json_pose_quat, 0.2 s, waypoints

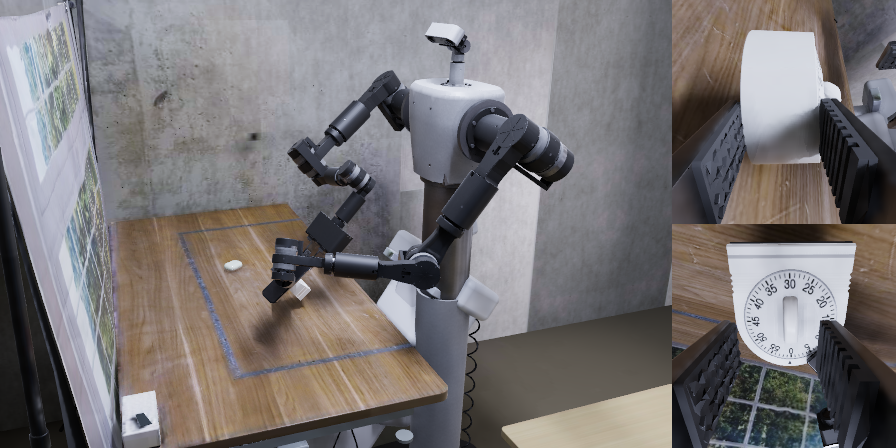R 474 21 133, 67 0 -75, -20 96 -18, 35. L 542 67 99, -29 -84 -46, -78 -7 62, 33. Camera 988 1677 882, -32 -88 -34, -94 34 0
{"right": {"position": [0.474, 0.021, 0.133], "rotation": [0.353, -0.124, 0.926, -0.048], "gripper": 0.035}, "left": {"position": [0.542, 0.067, 0.099], "rotation": [0.504, 0.722, -0.459, 0.122], "gripper": 0.033}}

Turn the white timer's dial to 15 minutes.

{"right": {"position": [0.478, 0.022, 0.128], "rotation": [0.354, -0.126, 0.926, -0.048], "gripper": 0.034}, "left": {"position": [0.541, 0.067, 0.100], "rotation": [0.506, 0.722, -0.457, 0.120], "gripper": 0.000}}
